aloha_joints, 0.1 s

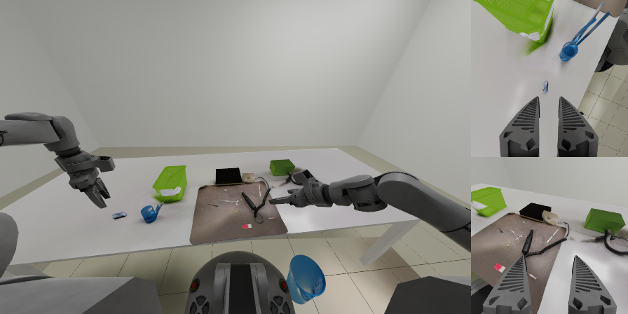R joints -87 -63 12 -136 75 -59 -11, 344 -200 114, 61 36 -71, 51 -86 0, 118. L joints -51 82 133 -75 -11 17 -78, 293 612 141, 0 0 -100, -89 -46 0, 50. Base. Camera -122 25 609, 87 0 -50, 0 -100 0
[-0.882, 1.438, 2.327, -1.302, -0.194, 0.301, -1.357, 0.42, -1.510, -1.096, 0.206, -2.374, 1.310, -1.025, -0.197, 0.99, 0.000, 0.000, 0.000]

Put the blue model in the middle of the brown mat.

[-0.881, 1.438, 2.327, -1.302, -0.193, 0.301, -1.357, 0.41, -1.510, -1.095, 0.206, -2.374, 1.310, -1.025, -0.197, 0.99, 0.010, -0.001, 0.000]
